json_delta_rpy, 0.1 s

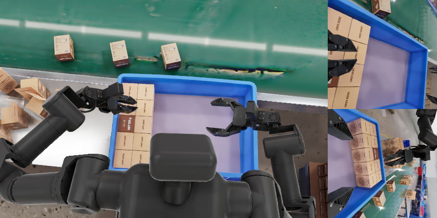R 326 -109 236, 10 92 -37, 99 -12 -3, 100. L 346 182 191, 20 -65 -74, -97 -26 -3, 19. Camera -33 31 1323, 32 2 -95, 11 -99 1

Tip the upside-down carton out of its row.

{"right": {"position": {"x": -0.1, "y": 2.4, "z": 0.5}, "rotation": {"roll": 0.1, "pitch": -0.1, "yaw": 0.3}, "grip": 0.92}, "left": {"position": {"x": -2.2, "y": -0.1, "z": -0.9}, "rotation": {"roll": 0.1, "pitch": 0.1, "yaw": -0.4}, "grip": 0.16}}
